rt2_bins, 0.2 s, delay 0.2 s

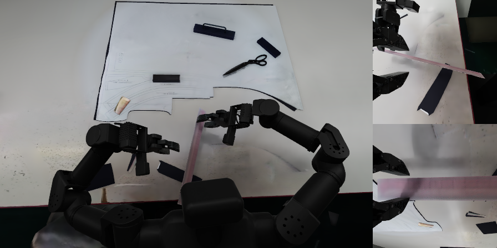R 477 -30 96, 19 67 -72, 19 69 70, 52. L 313 107 197, 1 -57 -82, -1 82 -57, 50. Camera 52 52 1141, 37 -1 -93, -4 -100 -1

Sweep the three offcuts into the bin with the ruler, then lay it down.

0 127 131 130 139 127 144 230 128 112 119 128 128 128 140
